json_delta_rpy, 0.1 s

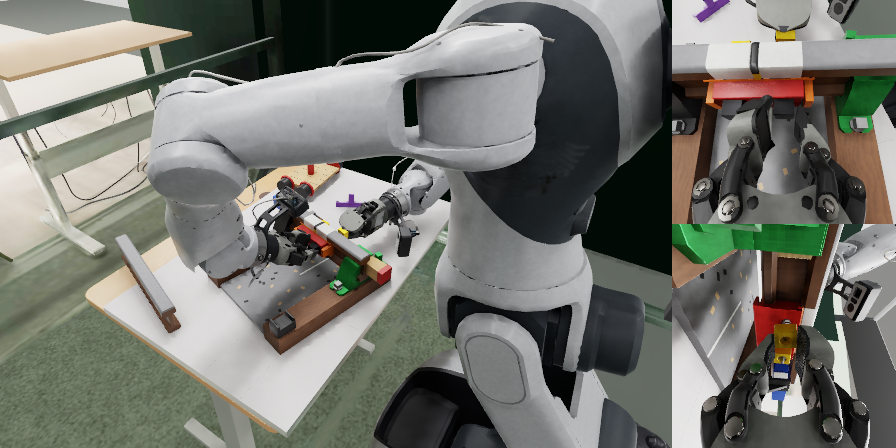R 299 -7 92, 26 96 -3, -8 5 100, 21. L 328 96 94, -21 -83 -52, -97 26 -2, 20. Camera -114 660 698, 44 -67 -60, -83 -55 0

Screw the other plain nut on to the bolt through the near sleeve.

{"right": {"position": {"x": 0.5, "y": 1.9, "z": -0.1}, "grip": 0.00}, "left": {"grip": 0.00}}
